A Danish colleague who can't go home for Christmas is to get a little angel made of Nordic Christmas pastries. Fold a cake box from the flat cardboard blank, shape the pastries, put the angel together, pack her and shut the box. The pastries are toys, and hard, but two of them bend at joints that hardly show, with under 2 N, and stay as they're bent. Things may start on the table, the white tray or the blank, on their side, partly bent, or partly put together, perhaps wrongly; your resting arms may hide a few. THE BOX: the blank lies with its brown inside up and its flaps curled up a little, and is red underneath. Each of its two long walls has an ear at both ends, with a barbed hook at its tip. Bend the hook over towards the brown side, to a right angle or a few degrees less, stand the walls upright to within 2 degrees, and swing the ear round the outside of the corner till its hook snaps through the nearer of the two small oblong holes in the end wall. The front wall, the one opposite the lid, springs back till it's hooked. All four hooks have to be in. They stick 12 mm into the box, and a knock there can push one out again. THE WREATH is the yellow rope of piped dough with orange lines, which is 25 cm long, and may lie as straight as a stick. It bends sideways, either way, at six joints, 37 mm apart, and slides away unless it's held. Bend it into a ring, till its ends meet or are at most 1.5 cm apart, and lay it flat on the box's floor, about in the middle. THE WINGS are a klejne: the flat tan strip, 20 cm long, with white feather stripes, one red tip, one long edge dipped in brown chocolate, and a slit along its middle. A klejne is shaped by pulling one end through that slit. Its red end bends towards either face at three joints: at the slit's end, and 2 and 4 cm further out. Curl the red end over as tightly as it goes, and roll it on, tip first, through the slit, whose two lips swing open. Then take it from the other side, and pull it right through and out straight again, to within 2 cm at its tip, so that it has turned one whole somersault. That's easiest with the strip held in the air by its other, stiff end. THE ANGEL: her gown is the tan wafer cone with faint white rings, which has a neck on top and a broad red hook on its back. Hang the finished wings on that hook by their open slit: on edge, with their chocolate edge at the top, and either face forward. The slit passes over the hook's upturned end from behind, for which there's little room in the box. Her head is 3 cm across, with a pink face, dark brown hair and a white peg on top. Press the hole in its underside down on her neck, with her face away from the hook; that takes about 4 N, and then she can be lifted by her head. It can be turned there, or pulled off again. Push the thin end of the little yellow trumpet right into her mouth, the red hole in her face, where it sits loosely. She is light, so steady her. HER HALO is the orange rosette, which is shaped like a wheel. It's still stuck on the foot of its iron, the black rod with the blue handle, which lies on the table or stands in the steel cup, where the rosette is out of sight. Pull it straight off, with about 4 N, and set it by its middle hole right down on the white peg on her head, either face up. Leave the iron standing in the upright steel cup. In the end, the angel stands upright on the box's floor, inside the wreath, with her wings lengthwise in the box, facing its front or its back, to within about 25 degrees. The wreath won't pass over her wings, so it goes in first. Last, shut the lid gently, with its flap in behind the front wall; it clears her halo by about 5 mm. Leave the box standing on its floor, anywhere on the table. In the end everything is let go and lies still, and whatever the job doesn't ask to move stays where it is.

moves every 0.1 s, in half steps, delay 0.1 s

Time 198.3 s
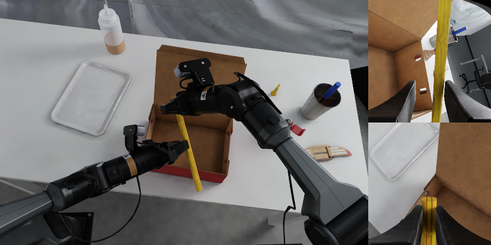C565 R502658339450579535583532546013 L509673317581533548550418472031

R500494500 L514490501
R500494500 L510488497
R500494500 L510488497
R502496500 L510488497
R502496500 L510488497
L510488497
L508488497
L508488495
L508488497
L508488497
L508488497
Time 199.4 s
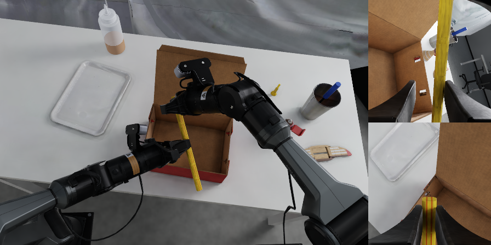C565 R502658339450579535583532546013 L510673317581533548550418472031

L508488495
L508488497
L508490497
L508492497
L506492495
L506492495
L506492495
L506492495
L506492495
L506492497
L506492497
L504494498
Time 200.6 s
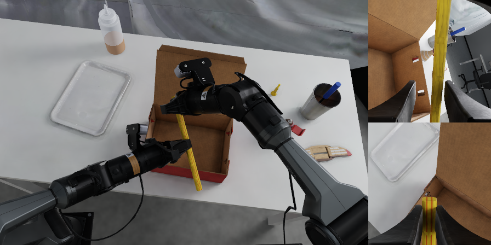C565 R502657339450579536583532546013 L510672317582532548549418471031

L504496498
L504496498
L504496498
L504496498
L504496498
L504496498
L502496498
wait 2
L500498500500498498495
L500498500500498498495
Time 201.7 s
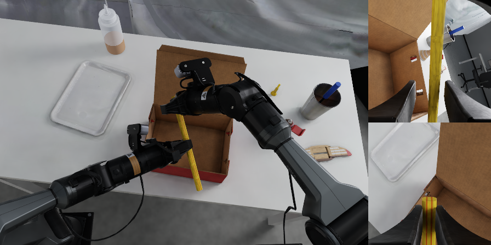C565 R502657339450579536583532546013 L511672317582531548549418470030

L500498502500498498490
L498500502500500500492
L498500500500500500489
L498502500500500500493
L498502500500500500492
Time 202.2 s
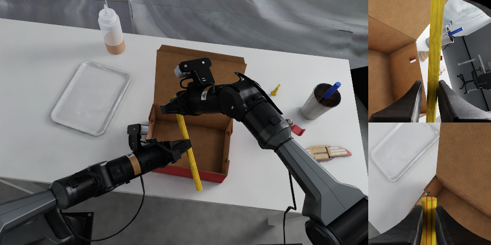C565 R502657339450579536583532546013 L511671317582530548548417470014

L498502500500500502494
L498504500500500502489
L498504500500500502490
R508504501491512507490 L498504500498498502491
R514506505483524512490 L498504500498496502491
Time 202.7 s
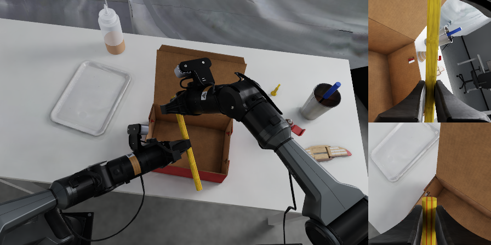C565 R502657339450579536583532546013 L511671317582530548548418469010

R521510508475536516490 L498504500498494504491
R523510512472542521490 L496504504498492504491
R525510512470544523490 L494502505498492502491
R525512512470544521490 L494502505498492502491
R525514510470544521490 L494502505498492502491
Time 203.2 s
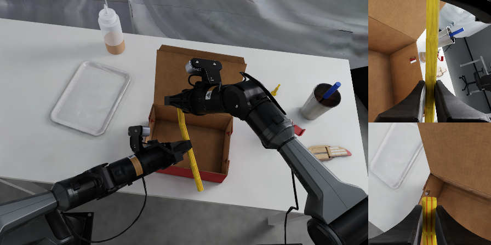C565 R505659340450579535586545522013 L512671317581531550550418470010

R525514508470544521490 L494502503498492502491
R527514508470542521490 L494502503496492504491
R525514508468542521490 L494502503496492504491
R525516506468542519490 L494502503496492502491
R526518504468542519490 L494502501496492502491
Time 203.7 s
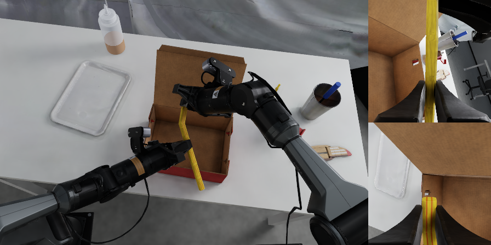C565 R509662341449579534581557488013 L512671317578532553552419472010

R526520502468542519490 L494502501496492502491
R526520502467542517490 L494502501496492502491
R526518500467542517490 L494502501496492502491
R526518500467542517490 L496502500496492502491
R526520498465542517490 L496502500496494502491
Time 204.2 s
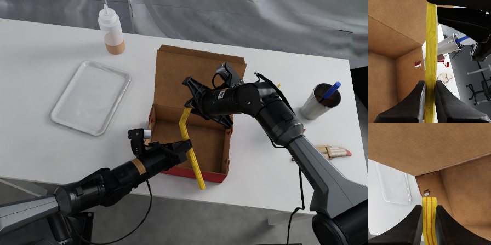C565 R513665340448580531565560453013 L512671317575533557555420474010

R526522498465542515490 L496502500496494502491
R526522496465542515490 L496502500496494502491
R526522494465542515490 L496502498496494502491
R525524492465542515490 L496504498496494502491
R523524492463542515490 L496504500496492502491
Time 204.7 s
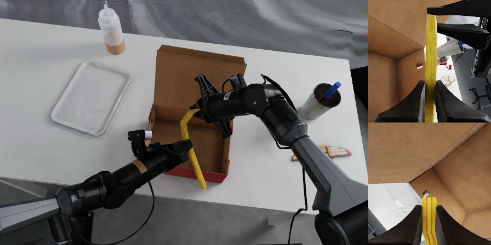C565 R515668339448581528545554429013 L512671317573535559557421476010

R521524490463542515490 L496502500496492502491
R521522490463542513490 L496500502496492502491
R521522490463542513490 L496500504498492500491
R521522488463542513490 L494500505498492500491
R521524486463540513490 L494500505498492500491
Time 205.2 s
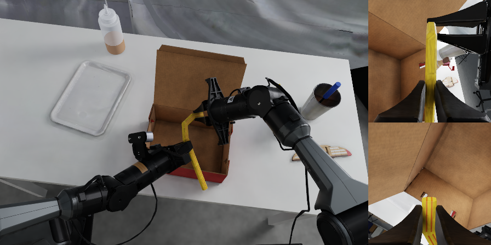C565 R518671337447581524519539410013 L512672316570537561559422479010

R519522486463540513490 L496502504498492502491
R517522484461540513490 L496500504498492500491
R517520482461542513490 L497500506500490500491
R517520482461542511490 L497500506500490500491
R514518481463538511490 L497498508500490500491
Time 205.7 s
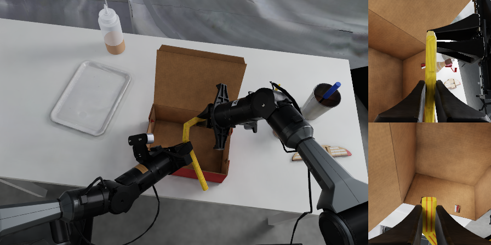C565 R520674334445581520492518402013 L512672316567538563561423481010

R511516485471528509490 L495498508498492500491
R509516485473526508490 L495498508498492500491
R509516485471528509490 L495500508500492500491
R508516481467530509490 L495500508500492500491
R508516479465532509490 L495498510500492498491
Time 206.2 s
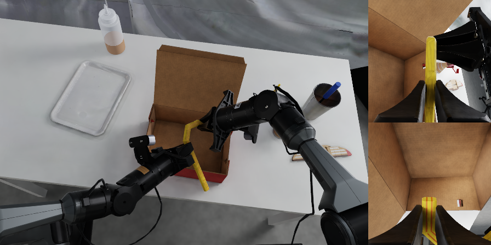C565 R521676331444581516473501404013 L512672315566539565563424483010

R507512483474524506490 L495498510500492498491
R507510489482514504490 L495498508500494498491
R505506492490506501490 L495496508500494498491
R505506493492504501490 L495496510498494498491
R505506493492504501490 L495498510498494498491
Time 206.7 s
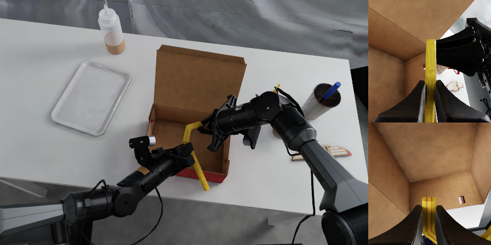C565 R521677330443581515463491408013 L512672315565539565563424483010

R503506494492504501490 L495498510
R503508494492504501490 L495498508
R503508494492504501490 L495498508
R503508494492504501490 L495498508
R505508493492502501490 L495498508
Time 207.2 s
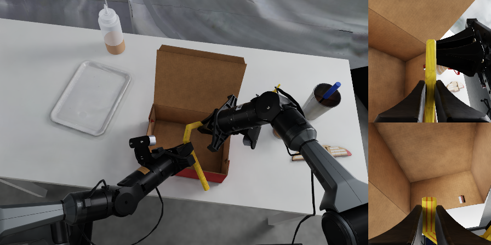C565 R521677330443581515462491408013 L512672315564540566563424484010

R505508492492502499490 L495498508
R503508492492502499490 L495498508
R503508494492504501490 L495498508
R503508494492502501518 L497498508
R505508493494502499518 L497500508
R503508494494502499514 L497498508
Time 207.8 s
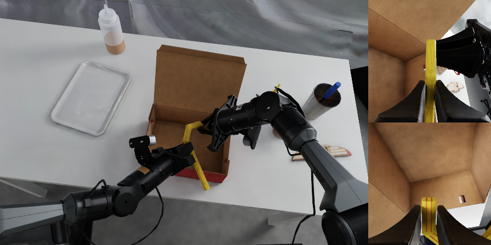C565 R521677330443581515462490408022 L512672316564540566563424485010

R503508494494502501500 L497500506
R503506494492502501500 L498500504
R503506494492502501500
R503504494494502501500
R503504494494502501500
R501506494494502501500
R501506494494502501500
R503504494494502501500
R517484490492502501500 L500494500500492498491
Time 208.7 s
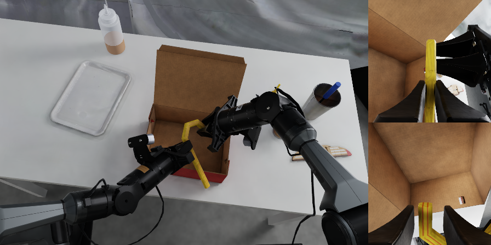C565 R522677330443581515462490408029 L511672317563539567563423486010

R531464487492502501500 L500488500498482498491
R539462462492500499500 L500484500498474498491
R539468440492496497500 L498484498498472498491
R531488417488492497510 L498490496498482500491
R524506406486490495510 L498496496500490502491
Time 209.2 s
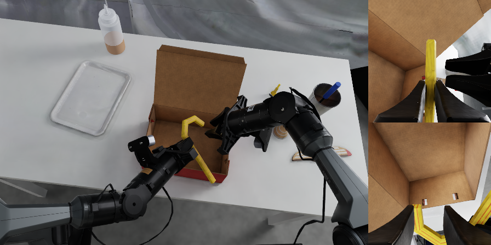C565 R527671325443581514463490408032 L511669318554539575562421496010

R519512416486490495506 L500502496
R513518423488490495500 L501504494
R506520429490490497500 L501502494
R504522435490492497500 L503502494
R501520444492492497500 L503502494
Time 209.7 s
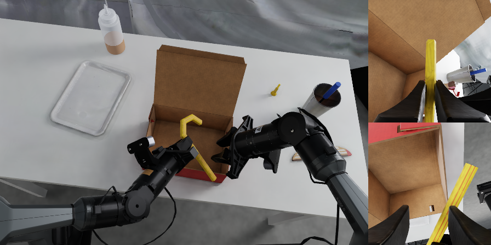C565 R530672310445583507467486407039 L511668318551539577562421499010

R500516454492494497500 L503502494
R501514462494494499500 L503502494
R501512470494496499500 L503502494
R502510472494496499500 L502502496
R500510474494496499500
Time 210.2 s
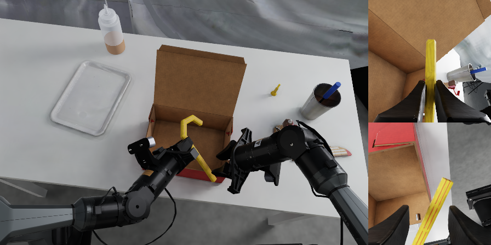C565 R530675303446584503470485406039 L511669317551539577562422498010

R500510476494498499500
R500510476494498499500
R500510480
R501508486
R501506490
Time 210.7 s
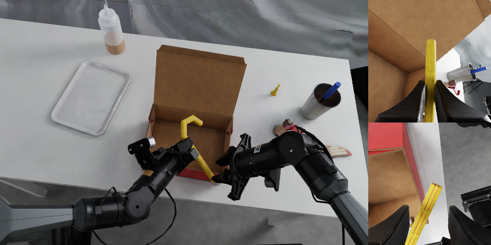C565 R530676299446584501472484405039 L511669317551539577562422498010

R501504492
R501504492
R501504494
R501506494
R501506494
R501506494
R501504492
R501504492
R499504494
R500504496
R502504496
R502504496
R500504496
R500504496
R500504496
R502504496
R502504496
R500504496
R500502496
R492514499
R486524499
R486524499
R486526501
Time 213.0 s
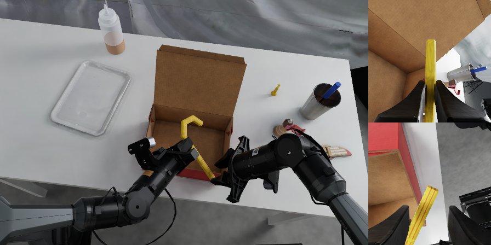C565 R529677298447584501473484405039 L511669317551539577563422498010

R486524501
R486524499
R486524499
R486524499
R486524499
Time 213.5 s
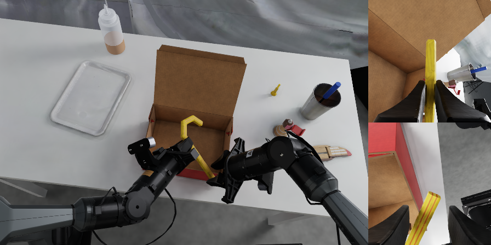C565 R527680298447585501472484405039 L511669317551539577563422498010

R486520499
R490516499
R494512499
R496510498
R496508498
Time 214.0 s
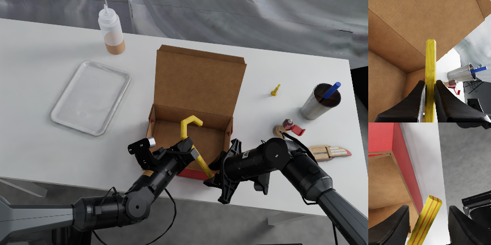C565 R526682298447585501472484405039 L511669317551539577563422498010

R496508498
R496508498
R496508498
R496508498
R498506498
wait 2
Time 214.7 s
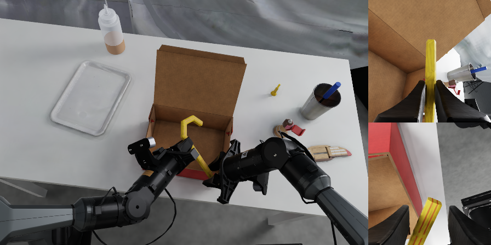C565 R526683298446584500472482406039 L511669317551539577563422498010

hold
R500502502498500500495
R500502502500500500495
R500500504500500500488
R502500504500500502490
R502500504500500502486
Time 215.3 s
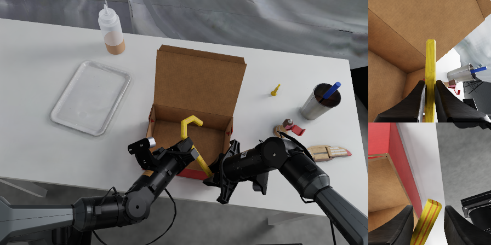C565 R525684298446584499472482406029 L511669317551539577563422498010

R503500506500500500491
R502500504500500500487
R502498502500500500491
R502498502500500500486
R502498504500500500487
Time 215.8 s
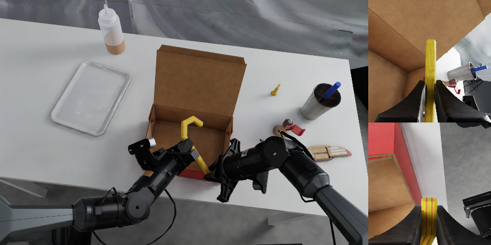C565 R526684299446584500472483406013 L511669317551539576563422498010

R505502512510488499488 L500498500500502498491
R510504517522476498490
R512506525530466495490 L500500500500506498491
R515506529536462495490 L502500500500508498491
R515506529536462495490 L502500498500508498491
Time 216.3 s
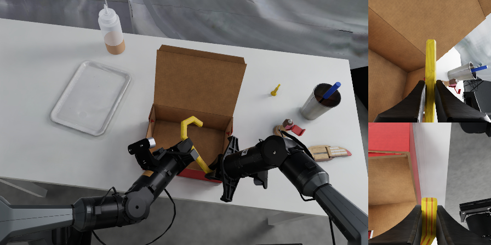C565 R526685301447584502484492402013 L511669317552539576563422498010

R515504531538462495490 L504498496500508498491
R513504531536462495490 L502500496500508498491
R513504531536462493490 L502500496500510498491
R513502533536462493490 L502500496500510498491
R511500533537462493490 L504498496500508498491
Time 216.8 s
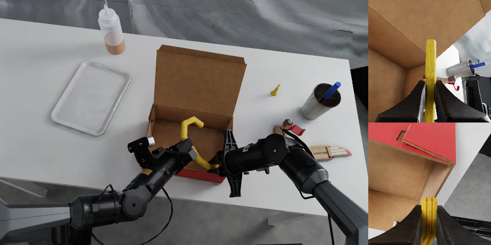C565 R527686306447585507511515402013 L511670317555539574562421496010

R511498535537462493490 L504498496500508498491
R509496535537462493490 L502498496502508498491
R507496537537462493490 L500498498502508498491
R505494538539462492490 L500496498502508498491
R505492538537462493490 L502496498502508500491
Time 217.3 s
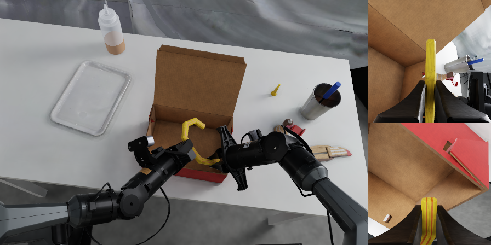C565 R528687310448584512538535414013 L511671317558539571560420494010

R503490538537462493490 L502496496502508500491
R503490538537462493490 L502496496500508498491
R503490538539460492490 L502498496500510498491
R501488536539460490490 L502498496500510498491
R501486536539462490490 L502498496502510498491
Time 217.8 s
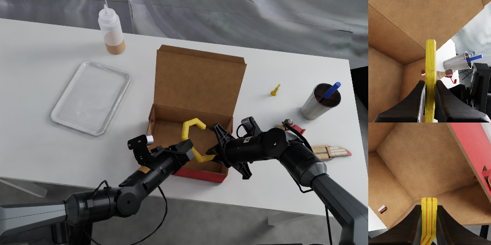C565 R527686316446583517562552441013 L511671317562539569559420492010

R499484534537462491490 L502496496502508498491
R497484534537462491490 L502498496502508498491
R497484534537460491490 L502498496500508500491
R495482533539460492490 L501498494500510500491
R493480531539460492490 L503500494500510500491
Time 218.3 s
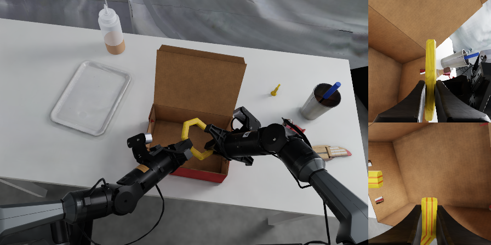C565 R526684320446582520575558469013 L511671317564538567558419490010

R493480529539460490490 L503500494500510500491
R490478527537460491490 L503500494500508498491
R488478525535460491490 L503500494500508498491
R492482521528470494490 L502500496500506500491
R491482517526474494490 L502500496500506500491
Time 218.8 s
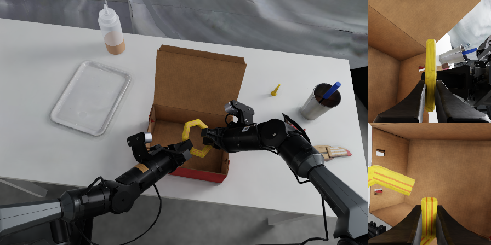C565 R524682324444580523582557505013 L512671317567537564557418488010

R489482515526472494490 L502500496500506500491
R487480515530468493490 L502500496498506498491
R487480515530466493490 L500500498498506498491
R489482513524476494490 L501502494498506500491
R491484511516484497490 L501502492
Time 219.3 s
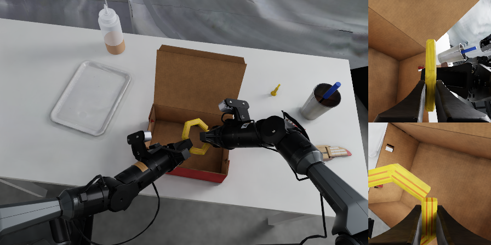C565 R523681325443579524582552524013 L511671318569536563556418486010

R495484507512490497490 L503502492
R495486507512490497490 L503502492
R495486507510492499490 L503502490
R495486507510492499490 L503502490
R495486507510492499490 L503502492
R495486507510492499490 L503502492
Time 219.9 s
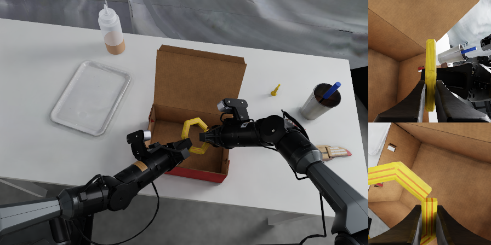C565 R523681325443579524582552526013 L511671318569536563556418486010

R495486507510492499490 L503502490
R495486507510492499490 L503502490
R495486507510492499490 L503502490
R495486507510492499490 L503502490
R495486507510494499490 L503502490
R495486507510494499490 L503502492498504500521
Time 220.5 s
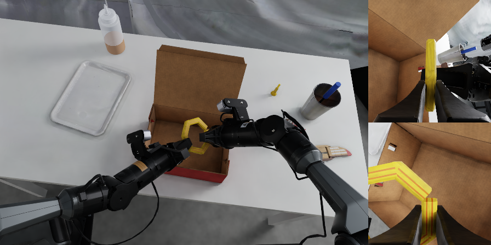C565 R523681325443579524582551527013 L511671318569536563556418486010

R497486506510494499490 L503502492498504500521
R497486508508494499490 L503502494498502500515
R499486508506498499490
R499486508 L498494504
R499488506 L499494506
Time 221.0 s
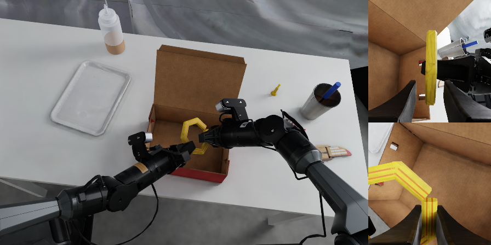C565 R522680325443578524581550530013 L512672316570538560556419486029

R499488506 L499494506
R499488506 L499494506
R499488506 L499494506
R499488506 L499494508
R501490506 L497494508
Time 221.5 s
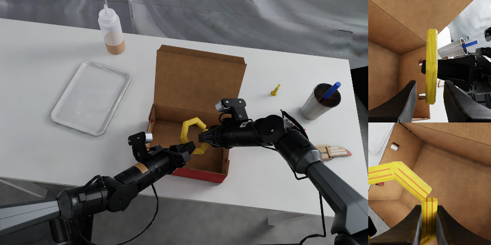C565 R522680326443578524581550530013 L512672315570539560556419486029

R500492504 L473486492504498500500
R500494502 L448478479504500502500
R500494502 L439478473504500504500
R500498502492504495490 L431494494509502513506
R498502502483508487490 L423508515514504523506
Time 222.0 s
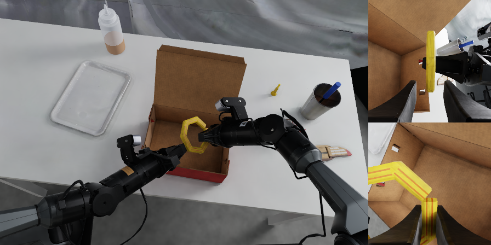C565 R522679326443578524581550531013 L505668312571537560556419484030

R498506500477510486490 L428514524516506525500
R499516494472514480490 L424514529515504531500
R501520492470516477490 L422516531515504535500
R501516494476514480490 L436514524513504531500
R504516496478518476490 L434514524511502535507
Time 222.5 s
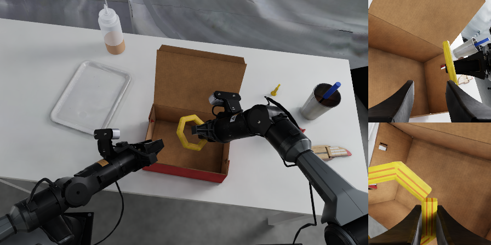C565 R521680327454587517588543517013 L490670317566543561568431475035

R503516494479520470490 L428514526510500541507
R504518496483526463490 L418514531506496546507
R506518495485528461490 L417510533506496548500
R508518497490532461490 L421508533502498546505
R510516499494532460490 L422506531498500546500
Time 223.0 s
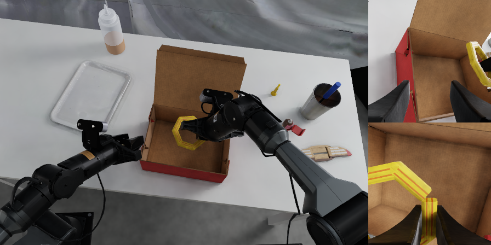C565 R520683327476596512597525499013 L475674321552559562585455471045

R510532499497530464490 L428504528496502547500
R510548499499526468490 L428506526492502547500
R510570499498518476490 L438508524490500541500
R508582501495510484490 L446508521489500535500
R508590501495504492490 L452506520491500531500
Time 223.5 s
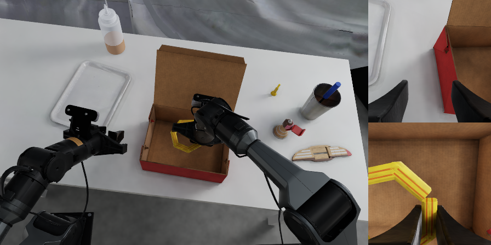C565 R520691327498599513599504483013 L462675325534574558594481470047

R506568501 L465504517494500521500
R506560501 L461504517490500525500
R504554502 L458504520488502527500
R504548502 L460502520490500525500
R506546501 L471502515495500516500
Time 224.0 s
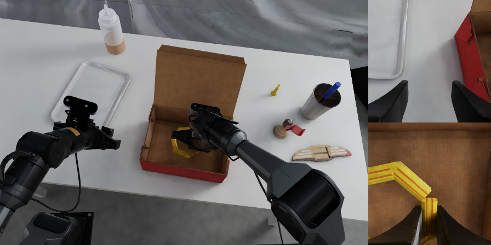C565 R521704327500599511598502483013 L455676327521583551595495469047

R506540499 L485502511499498508500
R506536499 L493500509
R506532499 L495498510
R506528499 L495498510
R506520499 L495498510
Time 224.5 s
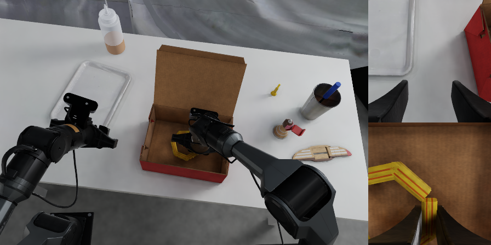C565 R521711327500599512598502483013 L452677327516585550595500469047

R506520497 L497498510
R506522497 L497498508
R508524497 L497498508
R508520497 L497498508
R508514497 L497498510
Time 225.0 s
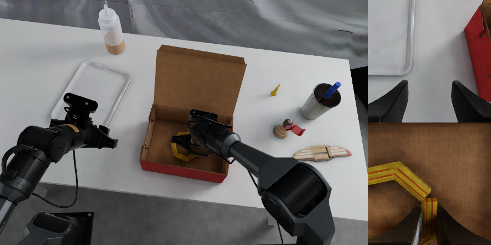C565 R520714327500599512598502483013 L452677327516585549595500469047

R508510497 L497498510
R508508497 L497498510
R508508495 L497498510
R508508495 L497498510
R508508495 L497498508
